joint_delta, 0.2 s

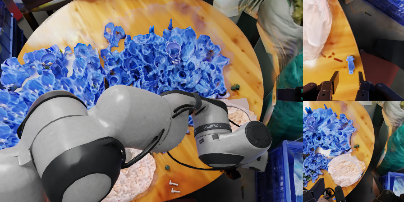R joints -4 -63 -7 -160 -2 126 -9, 353 -360 410, 48 2 -88, 0 -100 -2, 88. L joints -27 38 -39 -113 37 138 -20, 255 -242 53, 1 1 -100, -94 -34 -1, 39. Camera 73 18 965, 44 -2 -90, -4 -100 0

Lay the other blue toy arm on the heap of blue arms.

L497512500509507502492499
